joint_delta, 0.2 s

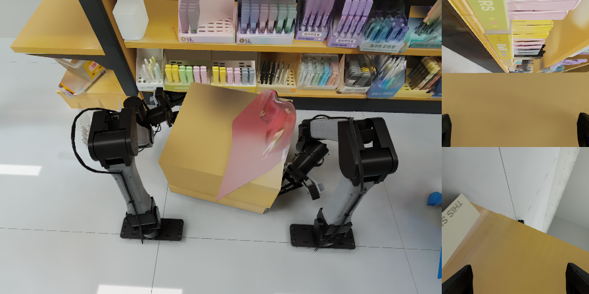R joints 10 105 53 -89 -49 105, 119 -127 105, -63 66 -42, -47 10 87, 69. L joints 11 110 41 68 70 -89, 408 194 159, 51 -86 -1, 1 -1 100, 92. Camera -166 40 857, 50 3 -87, 5 -100 0

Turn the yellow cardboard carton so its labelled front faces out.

R522505487520370513499 L473508517457568515499
